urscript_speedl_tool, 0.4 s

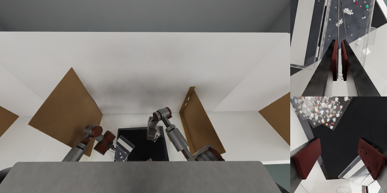R 38 841 316, -14 99 1, -8 0 -100, 50. L -250 916 214, 38 91 -18, -43 0 -90, 4. Base. Camera 970, 1 75 66, 100 -1 0

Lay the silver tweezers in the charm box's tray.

speedl(in_tool([0.000, 0.000, 0.000, 0.00, 0.00, 0.00]), a=5) # right
rq_move(101) # right
speedl(in_tool([-0.021, 0.001, 0.047, 0.00, 0.00, 0.00]), a=5) # left
rq_move(255) # left
set_base([0.000, 0.000, 0.000])
